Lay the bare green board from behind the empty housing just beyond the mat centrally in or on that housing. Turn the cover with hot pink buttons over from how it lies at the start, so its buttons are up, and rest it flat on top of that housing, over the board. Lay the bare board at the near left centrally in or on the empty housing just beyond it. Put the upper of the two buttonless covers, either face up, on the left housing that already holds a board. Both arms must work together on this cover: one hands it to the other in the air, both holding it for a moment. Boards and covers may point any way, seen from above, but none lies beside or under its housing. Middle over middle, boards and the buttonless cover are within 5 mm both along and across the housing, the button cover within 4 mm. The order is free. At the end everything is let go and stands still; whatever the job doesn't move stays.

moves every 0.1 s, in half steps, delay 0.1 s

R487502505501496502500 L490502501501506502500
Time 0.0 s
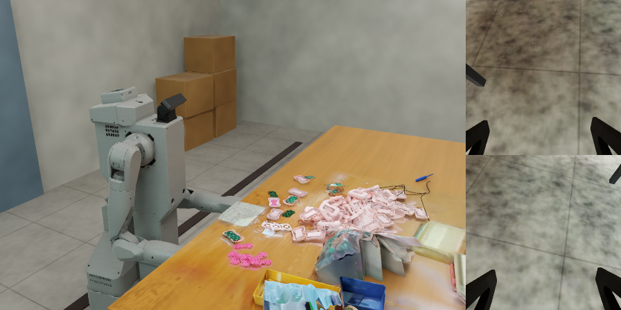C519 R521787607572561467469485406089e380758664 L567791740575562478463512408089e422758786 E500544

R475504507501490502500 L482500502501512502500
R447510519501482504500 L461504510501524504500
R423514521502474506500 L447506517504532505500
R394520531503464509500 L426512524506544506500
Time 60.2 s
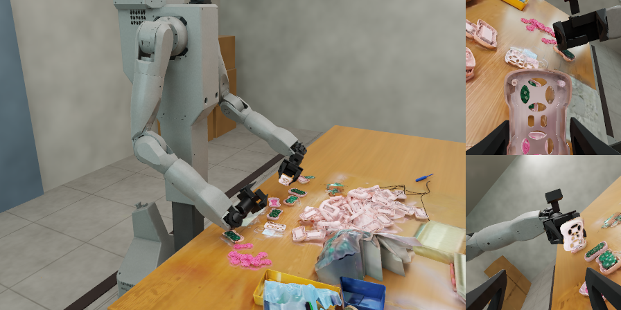C519 R531678650555472579568570477070e421630642 L562687688458538418412461526052e498623783 E500544

R494506502 L530536555545538442500
R497506510e492494484 L531536552545538442500
R497506510e493492479 L528534549543538442500
R497506503 L524532538537532449500
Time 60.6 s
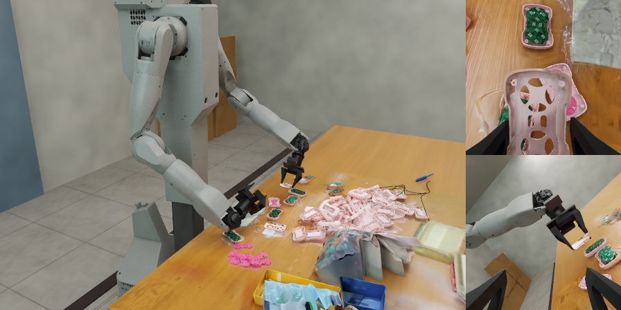C519 R530679651554473580568570478070e420629639 L566697698465578449410487542052e507617791 E500544

R500504494 L523532530535528456500
L517528511523518470500
R501502504 L512524492513512483500
R502502506e496494482 L508514482504504492500
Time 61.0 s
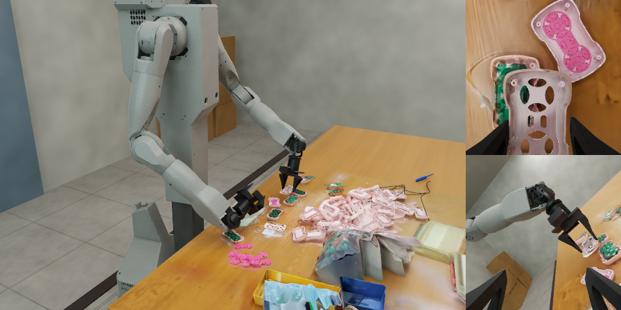C519 R529680650554474580567570478070e419629637 L568705703481594472417500556052e510615793 E500544

Re496492478 L510508481
L499502479
L498498484
L500498494
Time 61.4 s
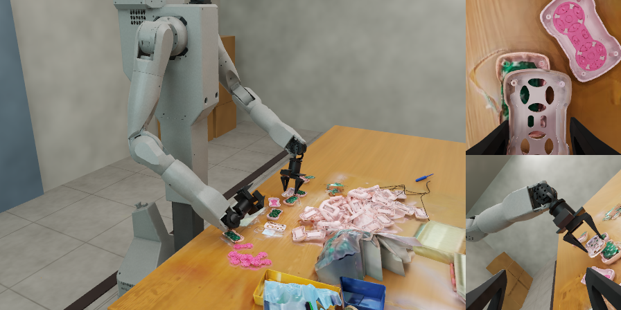C519 R529680651554474580567571478070e418628635 L570707702484595474417502556052e511615791 E500544

hold
L501496497
L501496497
L501496497
L499496498
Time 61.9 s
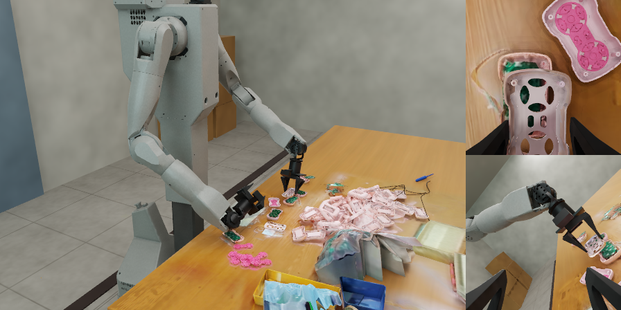C519 R529680651554474580567571478070e418628635 L571707701484595474417502556052e511615790 E500544

L497496497
L497498499
hold
L497498499
L497498499
L497498499
L497498499
L500502489
L502508482
L504510475
L504510471
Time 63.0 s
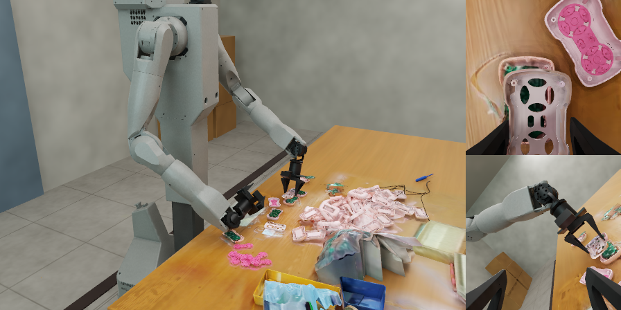C519 R529680651554474580567571478070e418628635 L571709700483595474417501556052e512616788 E500544

L505506479
L505500490
L504498499
L503498503
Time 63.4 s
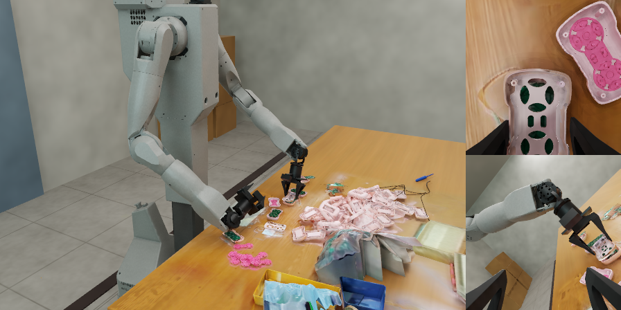C519 R529680651554474580567571478070e418628635 L571711696483595473418501557052e512617784 E500544

L503498503
L503496501
L503496501
L503498501
L503498503
L503496501
L503496501
L503496501
L503496501
L503498501
L503498501
L503496501502500499516
L501496502502500499516
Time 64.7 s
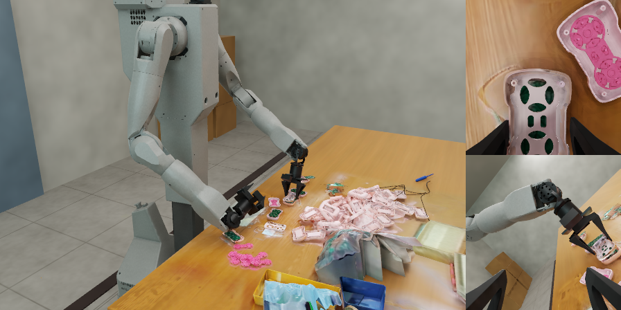C519 R529680651554474580567571478070e418628635 L571711696484595473418501557055e512617784 E500544

L500496500500500500511
hold
hold
hold
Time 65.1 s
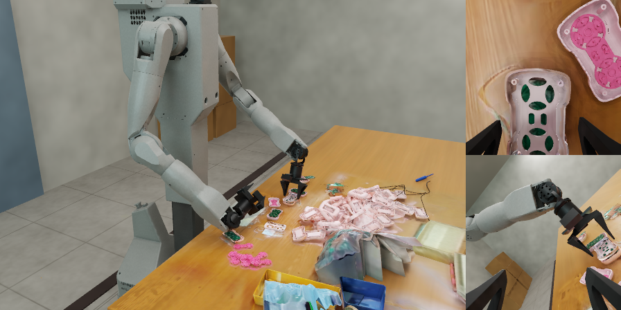C519 R529680651554474580567571478070e418628635 L571711696484595474418502557067e512617784 E500544

hold
L501488502
L501476502
L483464506502488499500
L469458507502476499500
L445474524504460501500
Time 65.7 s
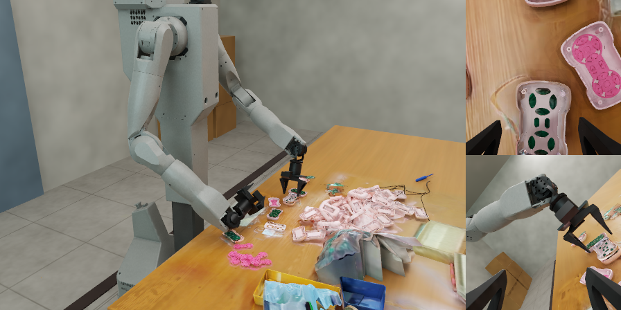C519 R529680651554474580567571478070e418628635 L570705693486595472415503552067e511617786 E500544

L450494526505468502500
L434502524506466504500
L451498517505472502500
L446498511503466501500
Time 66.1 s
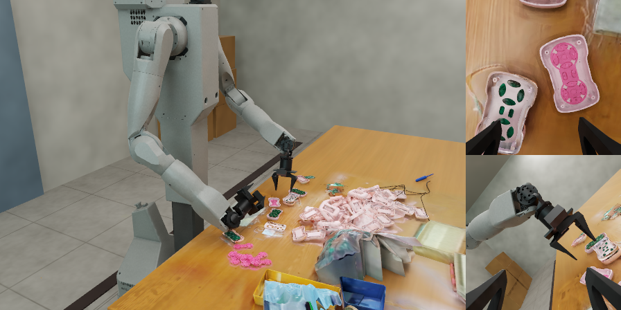C519 R529680651554474580567571478070e418628635 L561703697492596473404500529067e501619794 E500544

L441508519504456501500
L445520511503464501500
L448532502501480504500
L466528487499492504500
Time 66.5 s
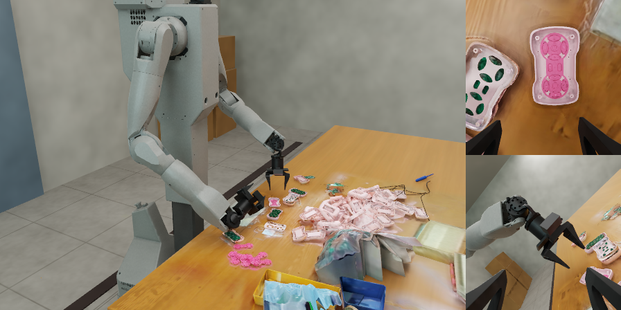C519 R529680651554474580567571478070e418628635 L553705702500597475400501505067e489621797 E500544

L489520487
L505510496e486508479
L506502498e486506484
L501498496
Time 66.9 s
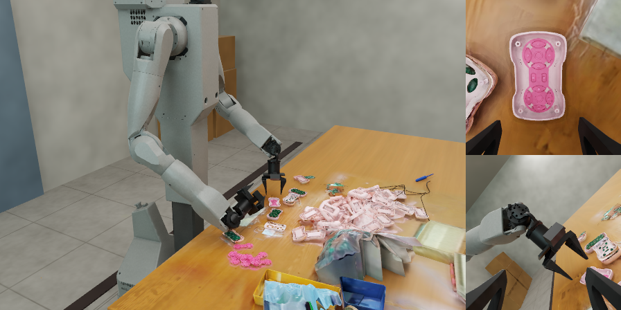C519 R529680651554474580567571478070e418628635 L552708701500597475400501502067e485623794 E500544

L489500493
L490502497
L496500499
hold
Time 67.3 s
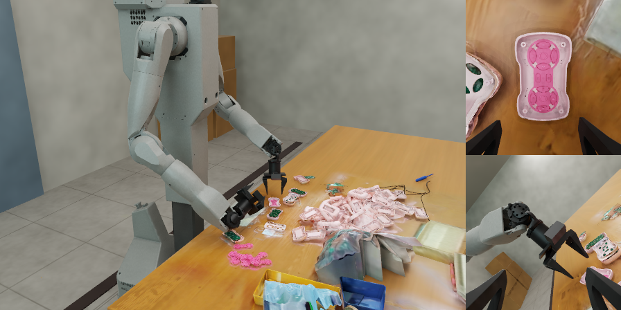C519 R529680651554474580567571478070e418628635 L552709700500597475400501502067e484624793 E500544

hold
L497498499
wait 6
L499502498
L499508496
L500518494
L500524489
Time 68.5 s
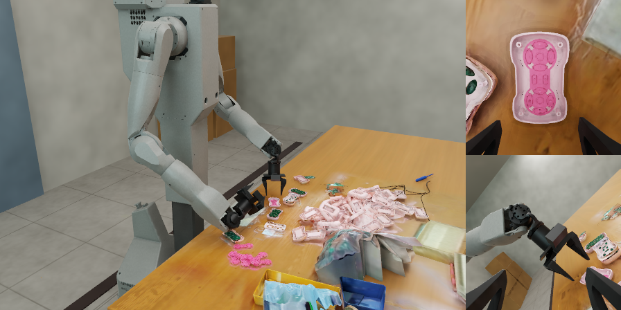C519 R529680651554474580567571478070e418628635 L551710700499597475400500502067e484624792 E500544

L500522489
Re498492482 L501514491
Re498492477 L504504494e490504483
R498496494 L506500498e488504485
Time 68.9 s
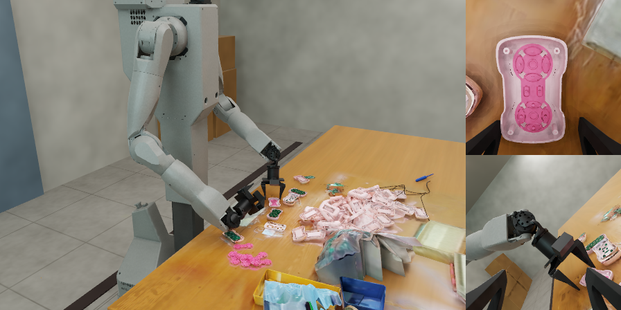C519 R529680651554474580567571478070e418628634 L550715698499597475400499503067e483625789 E500544

R500498494 L503498497499500498495
R501498496 L500500500500500500495
R501496497 L499500503502500499490
R499496498 L501498502502500499490
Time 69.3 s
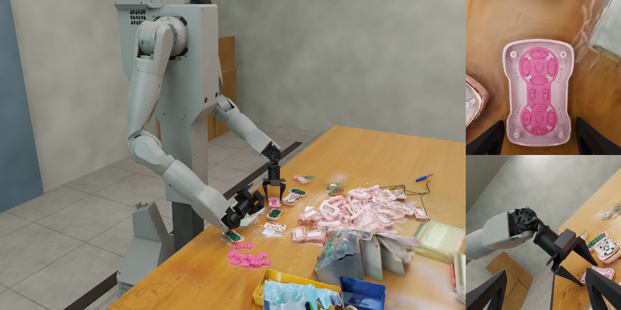C519 R529680651554474580567571478070e418627632 L551715698500597474400500502062e482626787 E500544

L502496499502500499490
L503496501500500500490
L501496502500500500495
L501496502502500499490
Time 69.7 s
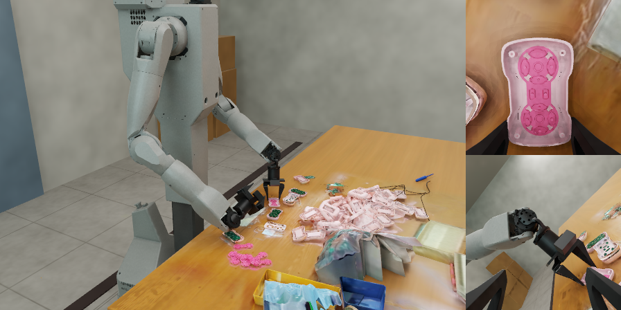C519 R529680651554474580567571478070e418627632 L551715698500597475400500502052e482626787 E500544

L503496501502500499495
L503496501500500500495
R501498502 L501488502500500500495
R502498506 L501480502502500499505
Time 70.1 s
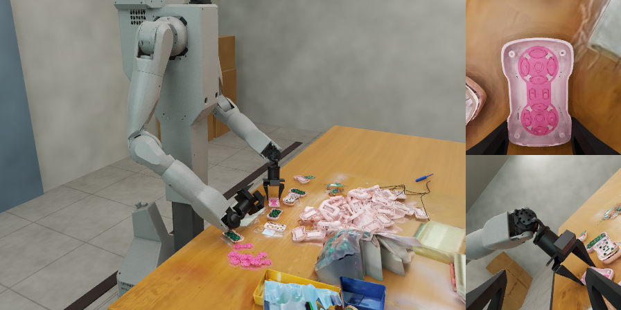C519 R529680651554474580567571478070e418627632 L550715698499597475400500503052e482626788 E500544

R505496513 L502462499496498501500
R507496521 L501450496491498505500
R509496526 L494448489476492515500
R511496530e504498501 L497450492465488521500e469500507
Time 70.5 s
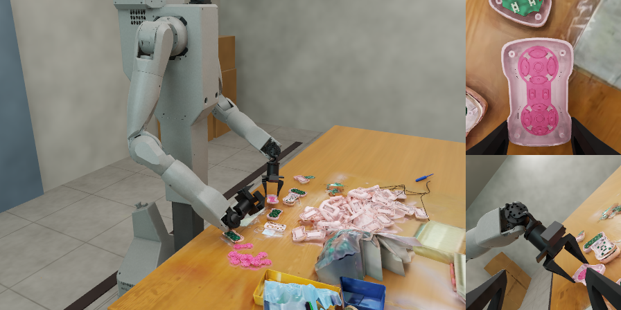C519 R530681651555475580566571477070e418627632 L548708693495595468400495502052e481626788 E500544

R511494532501500497500e504498501 L488456483454486531500
R509494531 L473462471446484538500
R512494528 L466462459440484540500
R514494527 L466464457440484540500
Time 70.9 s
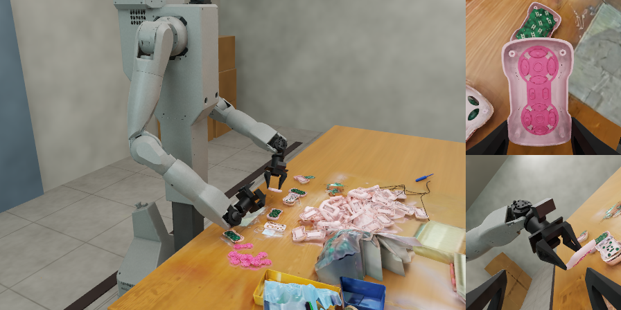C519 R531681657555475580566571477070e418628633 L548698691481575436404473496052e475627788 E500544

R517492534 L470466464440482540500
R520488539 L476462464440482540500
R524484543 L476462464442482540500
R524484544 L478462461442482540500
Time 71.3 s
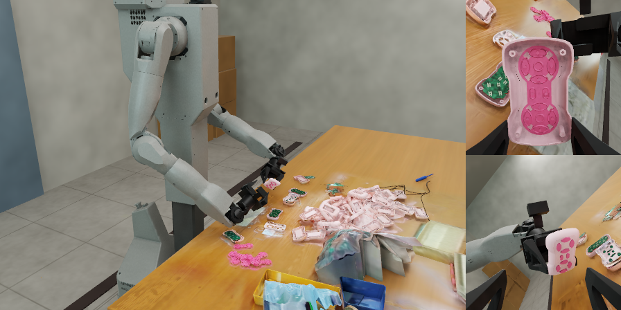C519 R534680662556475579566571476070e419628636 L543690684474533409416446504052e468629779 E500544

R522484537 L478462461445484537500
R519486529 L481468464450486533500
R513490519 L487476475464490524500
R507492513 L494484483478492516500
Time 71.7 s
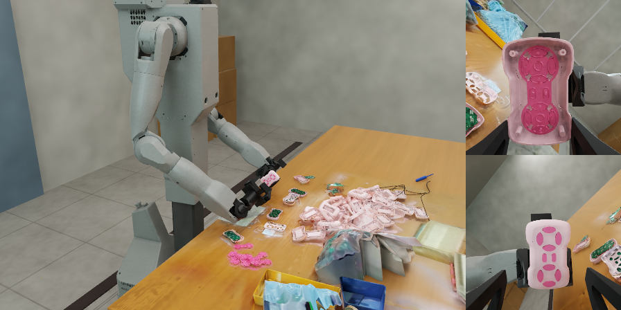C519 R538679667555475579567571476070e421629638 L538683678481491402430431520052e463631767 E500544

R503494509 L501490491490496508500
R503496508 L506492498e506498506
R500496506 L504496501e508498512
R500496506 L505500507
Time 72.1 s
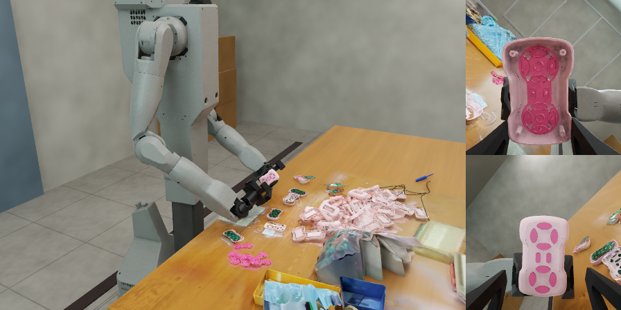C519 R538678668555474579567571476070e421629638 L537681675485481403434429524052e462631763 E500544

R501496508 L507500508
R501496508 L506498506
R500496506 L506498506
R500496506 L506500504
R501496508 L506500506
R500496506 L506498504
